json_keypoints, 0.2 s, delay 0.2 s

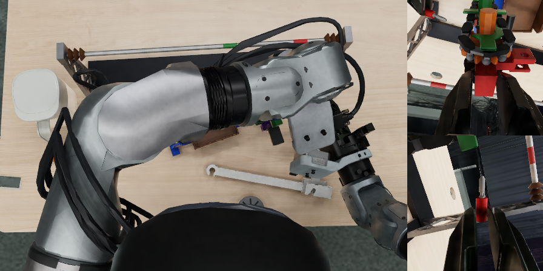R 293 -161 136, 93 37 -7, 17 -24 95, 9. L 296 -74 231, 25 9 -96, -34 94 0, 20. Camera 109 20 821, 18 0 -98, 2 -100 0
{"right": {"points": [182.4, -205.5, 144.6, 290.9, -157.2, 122.1, 295.9, -164.2, 149.9]}, "left": {"points": [266.6, -84.8, 346.7, 289.6, -55.5, 230.9, 303.3, -93.1, 231.0]}}

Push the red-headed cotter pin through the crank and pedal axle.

{"right": {"points": [180.9, -207.9, 129.2, 279.9, -149.5, 93.5, 285.3, -150.2, 112.8]}, "left": {"points": [266.6, -84.8, 346.7, 293.0, -64.9, 230.9, 299.8, -83.7, 231.0]}}
